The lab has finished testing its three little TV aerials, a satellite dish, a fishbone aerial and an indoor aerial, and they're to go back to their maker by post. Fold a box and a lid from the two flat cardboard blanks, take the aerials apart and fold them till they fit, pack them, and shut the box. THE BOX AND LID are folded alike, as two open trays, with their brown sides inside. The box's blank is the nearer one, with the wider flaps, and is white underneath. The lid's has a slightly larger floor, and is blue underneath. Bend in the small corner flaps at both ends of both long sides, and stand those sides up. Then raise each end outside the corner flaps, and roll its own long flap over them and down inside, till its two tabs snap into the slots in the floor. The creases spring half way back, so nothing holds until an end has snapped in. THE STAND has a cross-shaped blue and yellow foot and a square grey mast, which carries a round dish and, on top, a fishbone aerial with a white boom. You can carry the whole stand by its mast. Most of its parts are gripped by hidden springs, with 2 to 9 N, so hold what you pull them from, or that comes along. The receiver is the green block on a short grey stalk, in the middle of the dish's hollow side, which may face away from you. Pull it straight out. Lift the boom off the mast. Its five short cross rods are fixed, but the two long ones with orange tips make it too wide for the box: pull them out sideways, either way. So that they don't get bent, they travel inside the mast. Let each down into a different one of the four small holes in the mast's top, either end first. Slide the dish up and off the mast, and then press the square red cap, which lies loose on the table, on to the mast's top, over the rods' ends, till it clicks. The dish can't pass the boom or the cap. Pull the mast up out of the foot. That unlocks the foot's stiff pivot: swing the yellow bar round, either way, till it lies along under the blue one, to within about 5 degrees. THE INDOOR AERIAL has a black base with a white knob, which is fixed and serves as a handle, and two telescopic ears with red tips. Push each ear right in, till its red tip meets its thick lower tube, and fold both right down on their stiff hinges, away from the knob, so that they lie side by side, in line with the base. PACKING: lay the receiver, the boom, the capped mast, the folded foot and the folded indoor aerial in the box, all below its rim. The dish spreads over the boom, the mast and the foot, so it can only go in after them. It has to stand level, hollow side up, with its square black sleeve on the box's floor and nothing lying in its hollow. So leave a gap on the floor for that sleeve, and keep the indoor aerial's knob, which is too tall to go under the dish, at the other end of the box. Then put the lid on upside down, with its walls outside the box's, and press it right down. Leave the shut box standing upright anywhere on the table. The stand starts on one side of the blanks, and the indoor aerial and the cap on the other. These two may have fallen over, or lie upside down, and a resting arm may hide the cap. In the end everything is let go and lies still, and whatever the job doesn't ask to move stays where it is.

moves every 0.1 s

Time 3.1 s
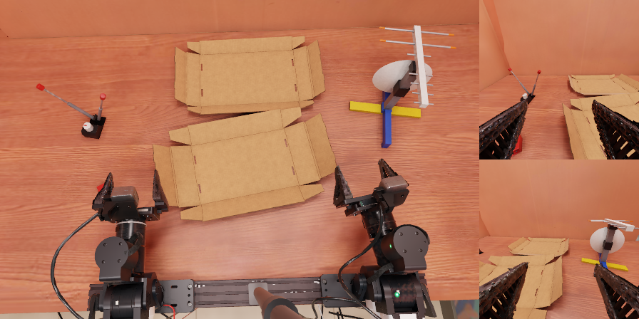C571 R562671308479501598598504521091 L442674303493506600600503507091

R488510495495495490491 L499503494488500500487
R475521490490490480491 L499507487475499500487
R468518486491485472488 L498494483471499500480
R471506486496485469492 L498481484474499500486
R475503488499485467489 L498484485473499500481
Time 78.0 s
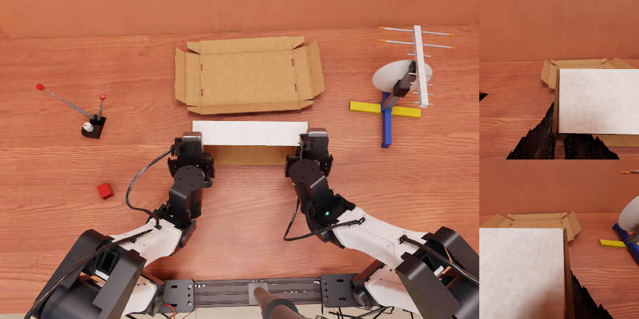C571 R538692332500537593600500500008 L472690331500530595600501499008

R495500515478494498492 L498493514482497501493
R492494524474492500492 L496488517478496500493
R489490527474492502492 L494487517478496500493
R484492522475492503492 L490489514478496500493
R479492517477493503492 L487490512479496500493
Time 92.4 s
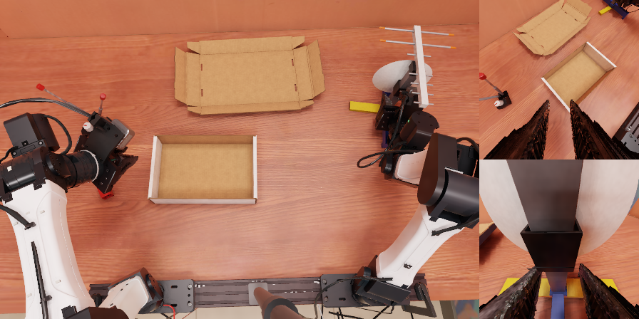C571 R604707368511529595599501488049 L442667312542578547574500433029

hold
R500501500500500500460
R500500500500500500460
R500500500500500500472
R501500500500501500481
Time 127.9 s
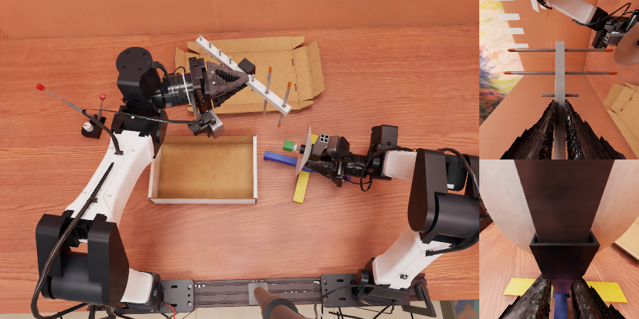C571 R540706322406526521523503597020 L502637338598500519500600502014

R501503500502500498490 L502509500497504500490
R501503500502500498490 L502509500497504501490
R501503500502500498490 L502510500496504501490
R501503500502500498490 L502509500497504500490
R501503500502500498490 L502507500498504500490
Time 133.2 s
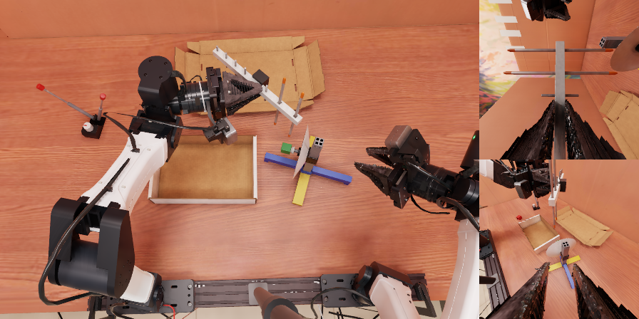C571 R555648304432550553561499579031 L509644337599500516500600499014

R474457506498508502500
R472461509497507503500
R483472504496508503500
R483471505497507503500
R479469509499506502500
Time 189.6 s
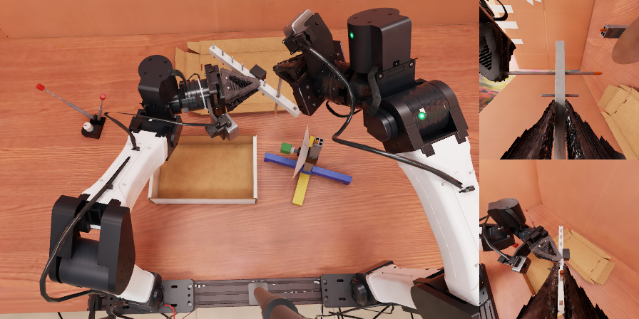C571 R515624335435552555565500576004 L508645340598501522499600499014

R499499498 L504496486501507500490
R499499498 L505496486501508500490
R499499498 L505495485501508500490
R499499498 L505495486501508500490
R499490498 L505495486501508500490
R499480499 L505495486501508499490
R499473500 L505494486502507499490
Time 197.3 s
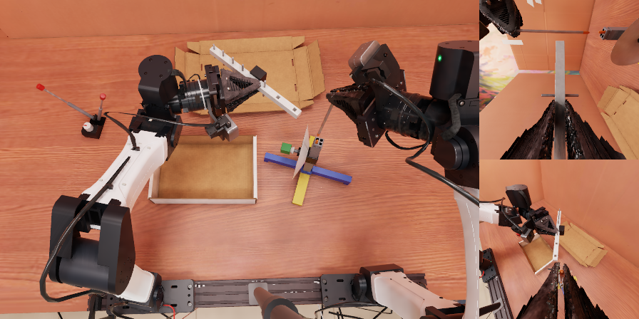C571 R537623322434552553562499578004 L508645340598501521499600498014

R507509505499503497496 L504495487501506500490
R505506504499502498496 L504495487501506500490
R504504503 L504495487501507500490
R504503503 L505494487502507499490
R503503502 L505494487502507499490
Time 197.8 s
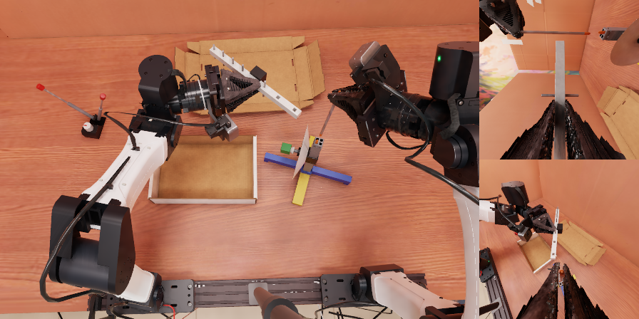C571 R537624322435553554563498578004 L508645340598501521499600498014

R503503502 L505495487502507500490
R503504502 L504496487501507500490
R503503502 L504496487501507500490
R503503502 L505495487501507500490
R503503502 L505495487501507500490
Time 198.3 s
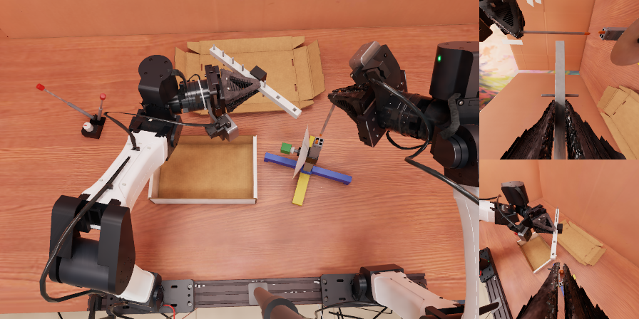C571 R537624322435553554563498578004 L508646340598502521499600498014

R503503502 L505494487502507499490
R503503502 L504494487502507499490
R502503502 L504495487502506500490
R502503502 L505496487500507500490
R501503501 L505496487501507500490
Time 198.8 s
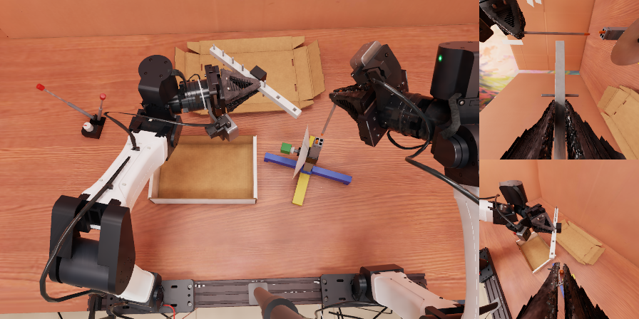C571 R538624322436554555564498577004 L508645340598501521499600498014

R501503501 L505495487501507500490
R500503501 L504495487501507500490
R500503501 L504495487501507499490
R500503501 L505494487502507499490
R500503501 L505495487502507500490
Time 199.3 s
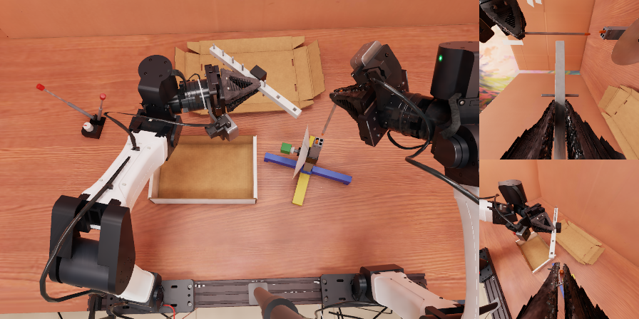C571 R538625322436554555564498577004 L508645340598501521499600499014

R500503501 L504496487501506500490
R500503501 L504496487501506500490
R500502501 L505495487501507500490
R500502501 L505495487501507500490
L504495487501507500490
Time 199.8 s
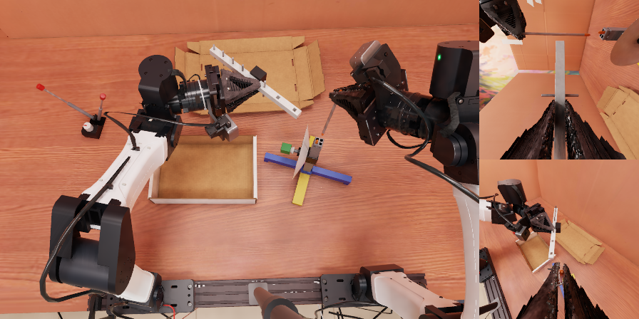C571 R538625323436554555564498577004 L508646340598502521499600498014

L504494487502507499490
L505494487502507499490
L505495487502507500490
L505496487501507500490
L504496487501507500490
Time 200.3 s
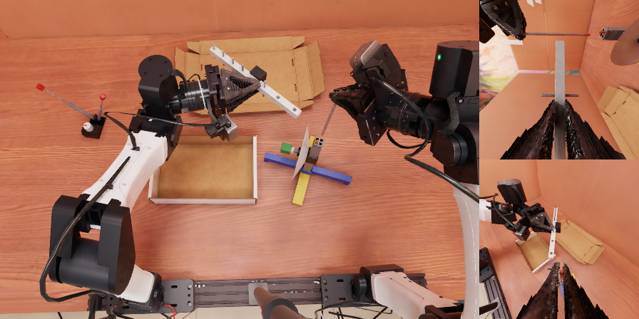C571 R538625323436554554564498577004 L508645340598501521499600498014

L504495487501507500490
L505495487501507500490
L505494487502506499490
L504494487502506499490
L504495487502507500490
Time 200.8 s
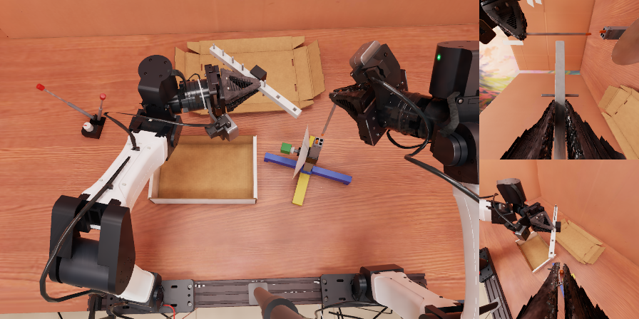C571 R538625323436554554564498577004 L508645340598501521499600499014

L504496487500507500490
L505496487501507500490
L505495487501507500490
L505495487501507500490
L504495487502507499490
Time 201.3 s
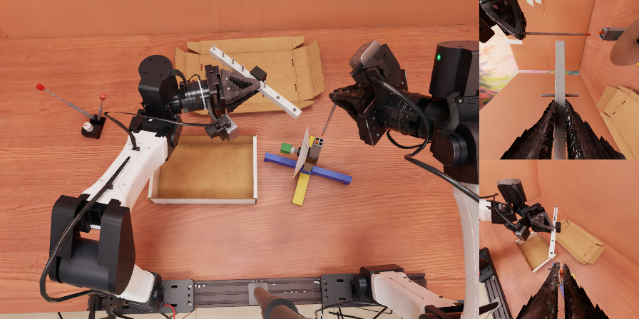C571 R538625323436554554564498577004 L508646340598502521499600498014

L504494487502507499490
L505495487501507500490
L505497487500506500490
L504496487501506500490
L504495487501507500490
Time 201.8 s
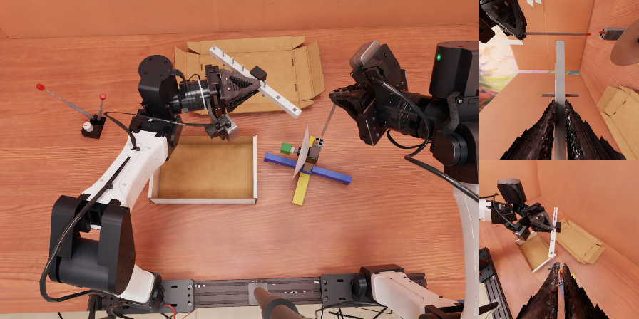C571 R538625323436554554564498577004 L508646340598501521499600498014

L504495487501507500490
R501503500 L505495487502507499490
R502507500 L505494487502507499490
R502510500 L504495487501507500490
R502507500 L504497487500507500490
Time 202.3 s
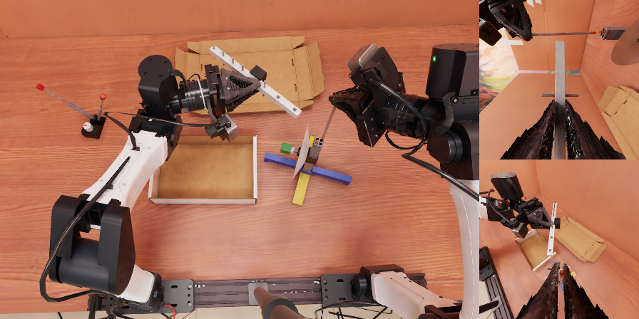C571 R539629323437556553564500577004 L508645340598501521499600498014

R501502498503499500496 L505496487501507500490
R501501497504499500496 L505495487502507500490
R501501497504499501496 L505495487502506500490
R501500497503499501496 L504495487502506499490
R499498497503499501496 L504494487501507499490
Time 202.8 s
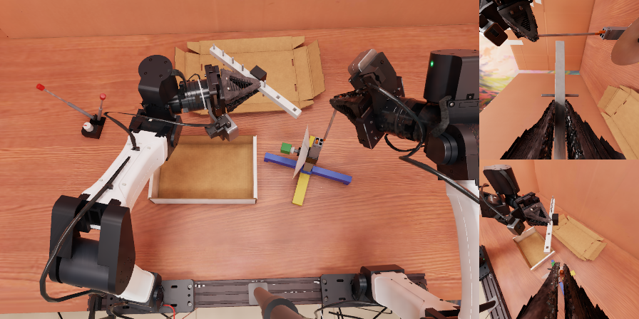C571 R540632324437556554565500576004 L508645340598501521499600499014

R498495497503498501496 L504495487501507500490
R498495497503499501496 L505497487500507500490
R498495497503499501496 L505496487501507500490
R498495497503499501496 L505495487501507500490
R498495497503499501496 L504495487501507500490
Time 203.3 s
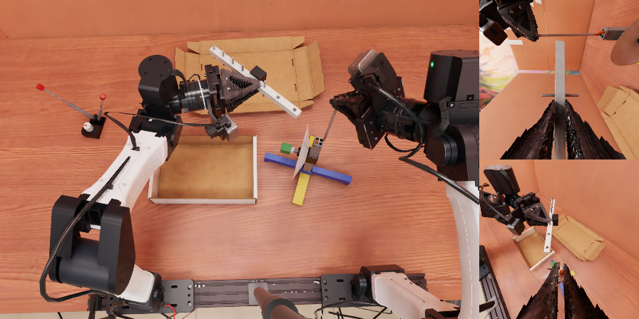C571 R540632324437556554565499576004 L508646340598502521499600498014

R498495497 L504495487501507499490
R498495497 L505494487502507499490
R498495497 L505495487502507500490
R498496497 L505496487500506500490
R498497498 L504496487501506500490
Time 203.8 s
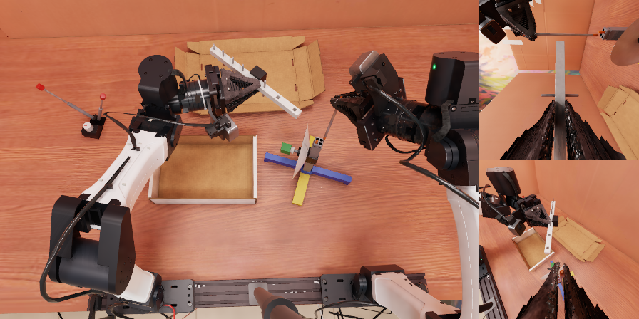C571 R540631323437555555565497576004 L508645340598501521499600498014

R498499499 L504495487501507500490
R498500499 L504495487501507500490
R498499499 L505495487501507499490
R498499499 L505494487502507499490
R498499499 L505495487502507500490
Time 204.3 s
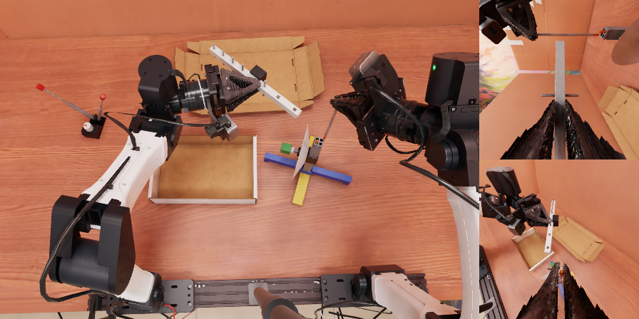C571 R540631323437555555565497576004 L508645340598501521499600499014

R498499499 L504496487501507500490
R498499499 L504496487501507500490
R498499499 L505495487501507500490
R498499499 L505495487501507500490
R498499499 L505495487502506500490
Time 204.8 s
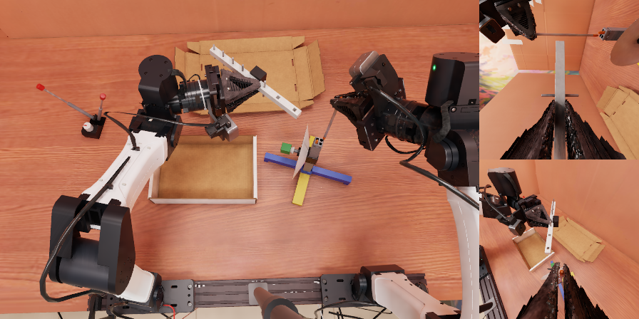C571 R540631323437555555564497576004 L508646340598502521499600498014

L504494487502506499490
L504494487502507499490
L504495487501507500490
L505496487500507500490
L505496487501507500490
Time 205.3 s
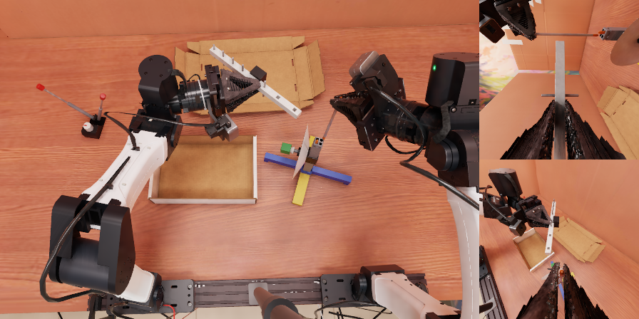C571 R540631323437554555564498577004 L508646340598502521499600498014

L504494487502507499490
L504494487502507499490
L505495487501507500490
L505497487500507500490
L505496487501507500490
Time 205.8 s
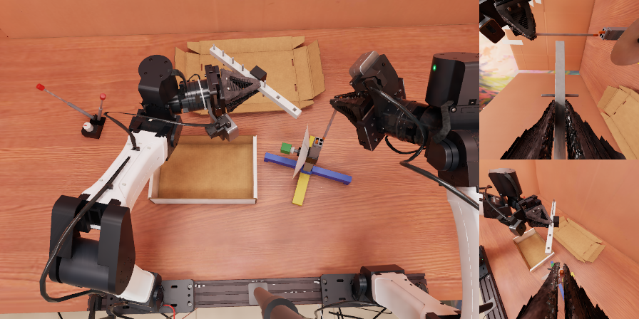C571 R540631323437554555564498577004 L508645340598501521499600498014

L504495487501506500490
L504495487501506500490
R499500500 L505495487501507499490
R497499499 L505494487502507499490
R498500499 L504495487502507500490
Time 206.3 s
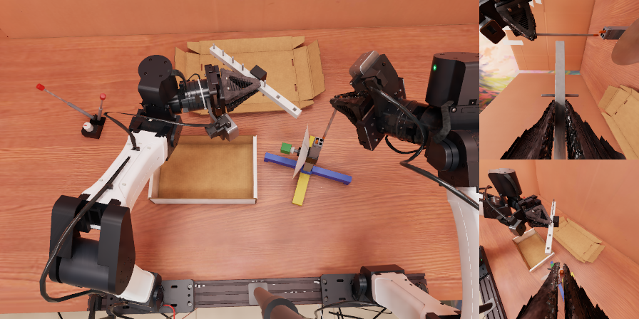C571 R540630323437554555564497577004 L508645340598501521499600499014

R498500499 L504496487500507500490
L505496487501507500490
R498501500 L505495487501507500490
R498501500 L505495487501507500490
R498501500 L504495487502507499490
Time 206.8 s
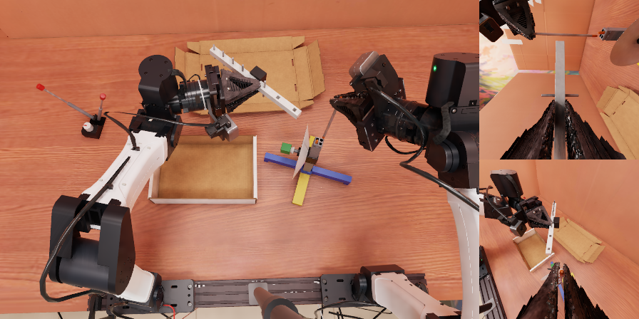C571 R540630323436554555564497577004 L508646340598502521499600498014

L504494487502507499490
L505495487501507500490
L505497487500506500490
L504496487501506500490
L504495487501507500490
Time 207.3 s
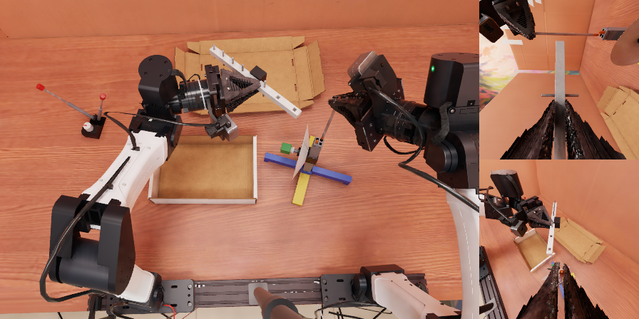C571 R539630323436554555564498577004 L508646340598501521499600498014

L504495487502507500490
L505494487502507499490
L505494487502507499490
L505495487501507500490
L504496487500507500490
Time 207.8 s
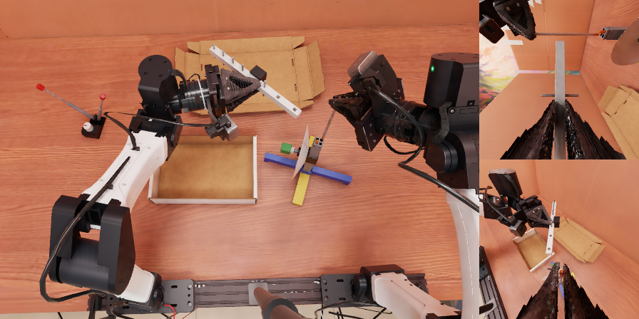C571 R539631323437554555565498576004 L508645340598501521499600498014

L504496487501507500490
L505494487502507499490
L505495487502507499490
L504495487501506500490
L504497487500506500490
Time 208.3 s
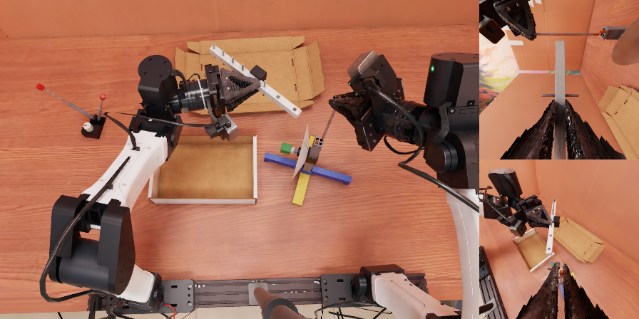C571 R539631323437554555565498576004 L508645340598501521499600499014

L505496487500507500490
L505495486501507500490
L505495487501507500490
L504495487502507499490
L504494487502507499490
